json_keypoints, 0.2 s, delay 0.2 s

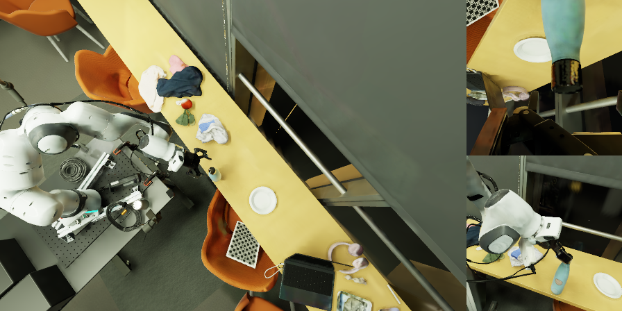R 584 -317 281, 38 -66 -65, 87 50 -1, 84. Camera 551 -551 1352, 16 17 -97, 72 -70 -1
{"arm": {"points": [539.4, -238.0, 359.4, 539.6, -342.8, 281.3, 629.2, -290.9, 280.6]}}

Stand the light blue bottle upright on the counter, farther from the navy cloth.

{"arm": {"points": [526.1, -220.3, 398.5, 523.7, -324.8, 318.4, 617.8, -270.2, 318.0]}}
